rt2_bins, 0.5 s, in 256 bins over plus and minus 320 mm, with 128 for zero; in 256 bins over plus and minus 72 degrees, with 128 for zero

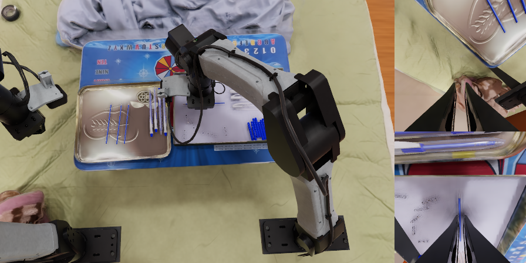R 354 -35 15, 1 0 -100, 100 -1 1, 11. L 272 350 89, -1 0 -100, -75 -66 1, 18. Camera 51 3 715, 30 -4 -95, -5 -100 3

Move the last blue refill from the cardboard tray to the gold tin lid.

0 128 128 128 128 128 128 249 128 128 128 128 128 128 206
